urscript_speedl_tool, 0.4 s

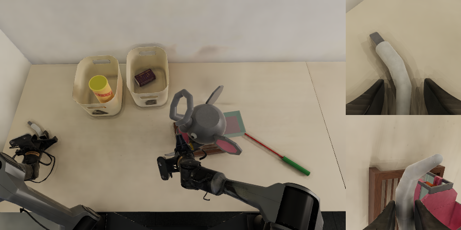R 24 802 224, -7 85 52, -23 -53 82, 18. L -586 903 325, -28 51 81, 93 -6 36, 40. Camera 915, -1 91 42, 100 1 0

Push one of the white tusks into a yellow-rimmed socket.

speedl(in_tool([-0.017, 0.002, -0.001, 0.00, 0.00, 0.00]), a=5) # right
rq_move(246) # right
speedl(in_tool([0.000, 0.000, 0.000, 0.00, 0.00, 0.00]), a=5) # left
rq_move(149) # left
